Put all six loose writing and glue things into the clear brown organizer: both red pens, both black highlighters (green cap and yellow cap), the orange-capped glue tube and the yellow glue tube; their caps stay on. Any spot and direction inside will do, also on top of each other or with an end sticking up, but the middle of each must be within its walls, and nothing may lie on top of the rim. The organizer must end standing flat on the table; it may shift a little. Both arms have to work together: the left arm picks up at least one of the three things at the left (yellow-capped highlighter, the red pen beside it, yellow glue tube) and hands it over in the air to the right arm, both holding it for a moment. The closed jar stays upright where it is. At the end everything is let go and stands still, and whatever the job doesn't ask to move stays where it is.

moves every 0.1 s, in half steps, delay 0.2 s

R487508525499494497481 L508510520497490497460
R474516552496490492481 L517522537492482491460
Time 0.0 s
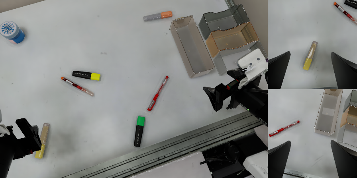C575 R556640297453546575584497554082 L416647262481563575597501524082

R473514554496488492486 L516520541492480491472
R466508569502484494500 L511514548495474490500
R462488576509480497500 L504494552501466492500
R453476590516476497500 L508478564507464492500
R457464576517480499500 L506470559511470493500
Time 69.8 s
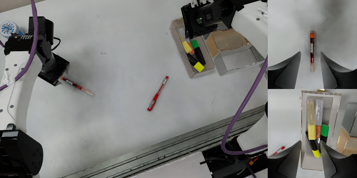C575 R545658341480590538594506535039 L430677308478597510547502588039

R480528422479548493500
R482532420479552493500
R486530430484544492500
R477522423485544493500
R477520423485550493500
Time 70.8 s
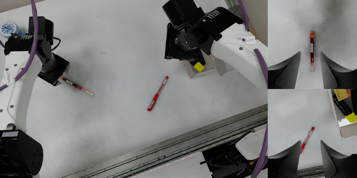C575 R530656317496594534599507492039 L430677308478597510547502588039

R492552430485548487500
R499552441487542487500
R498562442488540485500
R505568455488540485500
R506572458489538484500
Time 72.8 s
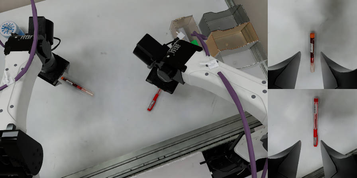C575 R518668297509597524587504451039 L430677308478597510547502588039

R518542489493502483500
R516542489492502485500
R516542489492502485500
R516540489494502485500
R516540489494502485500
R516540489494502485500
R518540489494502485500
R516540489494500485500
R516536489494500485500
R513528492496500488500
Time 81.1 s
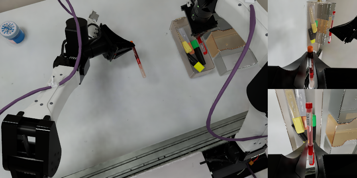C575 R553661343509596526594483529010 L496662334576539552536408517010

R495496509 L516490484505510491491
R498500506 L516492484505510491491
R499500504 L516492484504510493491
R499500504 L516494484504512493491
L516494482503512492491
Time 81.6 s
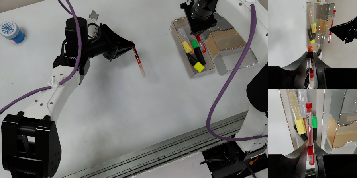C575 R552660344507596528594485530010 L496661335576539553536408517010

L516494482503510492491
L516494484503510492491
L516494484503510492491
L516494484503510492491
L516494484503510492491
L516494484503510492491
L514496484503510492491
L511498487502508494491
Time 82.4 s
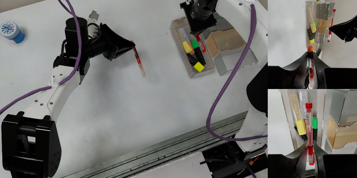C575 R551660344506596528594485530010 L496661334576538552535408516010

L505500491
L501500496
hold
hold
hold
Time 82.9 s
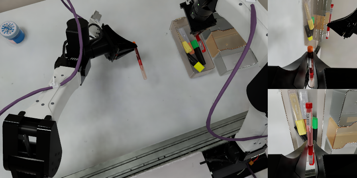C575 R551660344506596528594485530010 L498660333579535550533407514010

hold
R506528502502504494490
R509558505504508489490
R513586504502508488490
R518602502499508489490
R517586506503506492490
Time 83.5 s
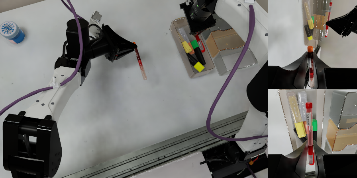C575 R553665345508595529594483529010 L498660333580535549533407513010

R510566508504506495490
R508536509505504497490
R506518508505504497490
R508512501503504497514
R510512495499504496512
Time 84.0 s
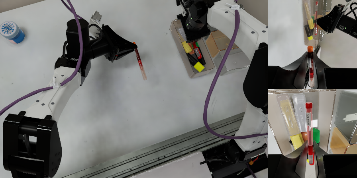C575 R553676345510595529594482529010 L498660333580535549533407513010

R511512491497504495511
R512512489497504495500
R510512489497504495500
R510512489497504495500
R506480487497504495500
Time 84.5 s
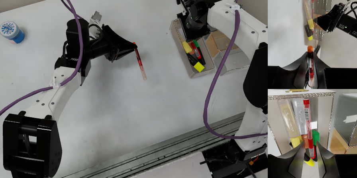C575 R553676346509595530594482528022 L498660333580535549533407514010

R503450486497504495500
R485410476497504503500
R467378468499504515500
R448390449498506525528
R431408430495504532528
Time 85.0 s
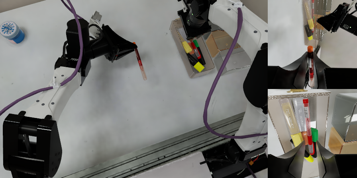C575 R552669347509595530595483527022 L498660333580535549533407514010

R417426421494502536520
R408442421494502538500
R408454421494504538500
R412464418494504538500
R435472436494504530500
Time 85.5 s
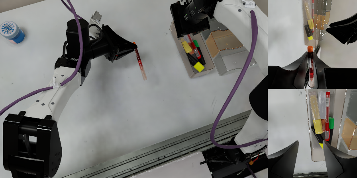C575 R540658340492595530596499527049 L498660333580535549533407514010

R432470445498504531500
R426468450499506534500
R415466440500506538500
R429468449500504532500
R427466452502504532500
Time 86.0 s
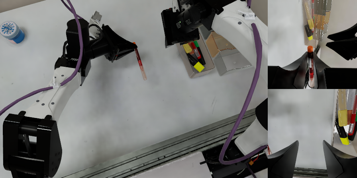C575 R529656330478594527596516524049 L498660333580535549533407514010

R432470458502504532500
R431476454502504532500
R435476455502502530500
R444472466504502527500
R454476474502502524500
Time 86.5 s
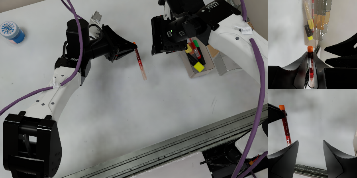C575 R517654322464589527593530523049 L498660333580535549533407514010

R461482477502502520500
R467488474501502517500
R469488473501500515500
R468486475503500516500
R470484475503500516500
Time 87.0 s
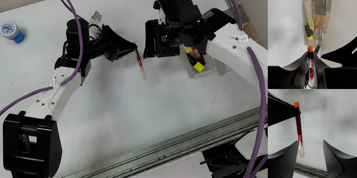C575 R511654319457586528590538522049 L498660333580535549533407514010

R472484476504500514500
R475484479504500514500
R480482483503500511500
R486482485503500509500
R488482485502498507500
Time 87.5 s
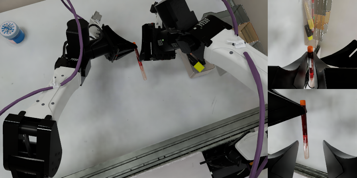C575 R507655317453584528588542521049 L498660333580535549533407514010

R491482484502498507500
R491482484502498507500
R491482484502498507500
R491482484502498507500
R491482484502498507500
R491482484502498507500
R492484487503498505500
R495490490
R497498495
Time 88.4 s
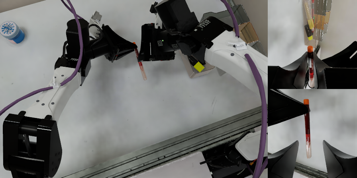C575 R506654317451583528587544522049 L498660333580535549533407514010

R501504498
R501506498
R501506498
R501506498
R501506498
R501504498
R500504500
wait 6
R485520506
R473538512
R463554517
R461574523
R469572523
